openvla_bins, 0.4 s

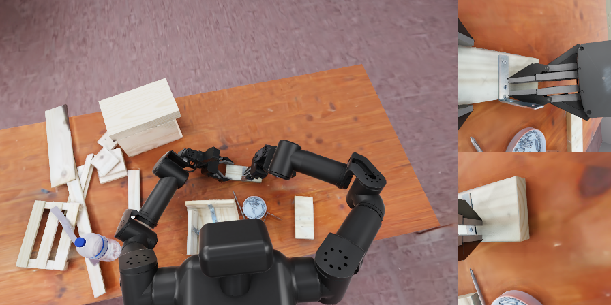R 77 95 1259, -43 41 80, -16 84 -52, 11. L 3 81 1286, 83 31 47, -12 91 -40, 64. Camera 1226, -2 -41 -91

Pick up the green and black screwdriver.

135 125 110 129 131 132 25 128 128 128 128 128 128 56
